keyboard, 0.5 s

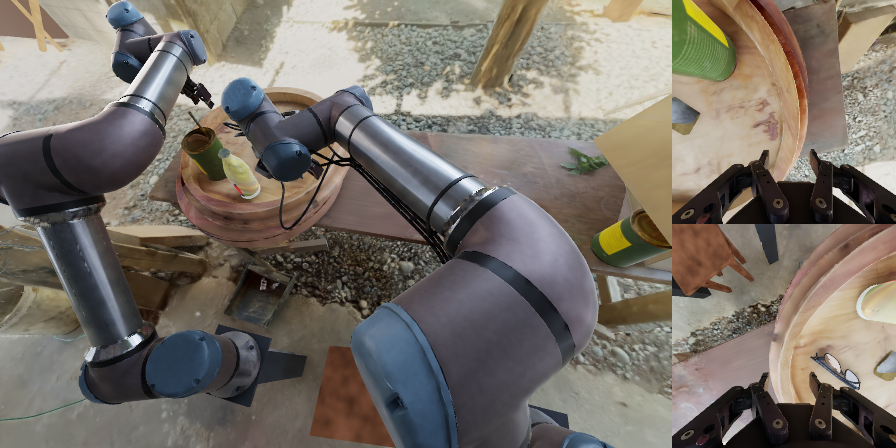R -143 579 487, 19 95 24, -80 0 60, 66. L -543 581 829, 10 98 18, -89 0 46, 66. Camera 764, -10 88 47, 99 11 0

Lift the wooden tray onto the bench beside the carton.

R> d2 f42 s1 L> d1 f35 w2 x1
